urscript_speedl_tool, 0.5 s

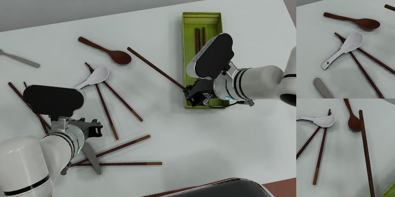R 100 683 303, -39 87 32, 63 0 77, 5. L -140 677 217, 5 87 50, 99 1 -11, 22. Camera 781, 0 92 38, 100 0 0

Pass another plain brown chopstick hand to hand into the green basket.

speedl(in_tool([-0.014, 0.053, 0.003, -0.29, 0.01, 0.51]), a=5) # right
rq_move(255) # right
speedl(in_tool([-0.018, -0.048, 0.019, 0.34, -0.01, -0.60]), a=5) # left
rq_move(167) # left
